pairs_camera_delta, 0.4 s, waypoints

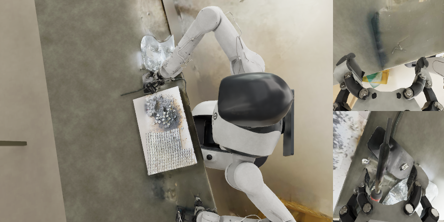R -91 -191 1361, -51 22 83, -66 -72 -21, 91. L 155 544 1175, -16 14 98, 16 -97 16, 120. Camera 1356, -1 -16 -99

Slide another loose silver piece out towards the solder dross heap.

R: position x=-3 y=+5 z=+8 rotation rx=+0.0 ry=+0.0 rz=+0.0 grip=+1 | L: position x=+0 y=+0 z=+0
